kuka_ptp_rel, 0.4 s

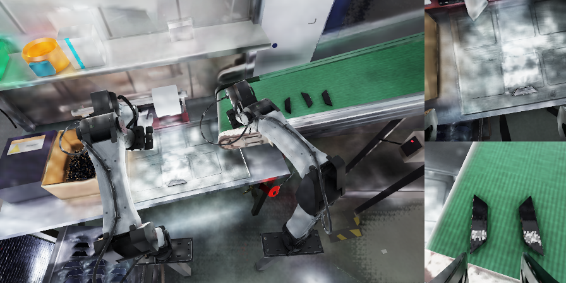R joints 27 96 92 -48 17 0, 414 -76 242, 66 0 -75, 26 -94 23, 44. L joints 14 76 99 -85 5 11, 270 279 311, 46 2 -89, 3 -100 -1, 98. Camera -150 43 917, 55 -1 -83, -5 -100 -2

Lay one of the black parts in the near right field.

R: PTP_REL {A1 1.46, A2 2.34, A3 0.53, A4 1.33, A5 0.74, A6 0.13}
R: GRIP(42.7)
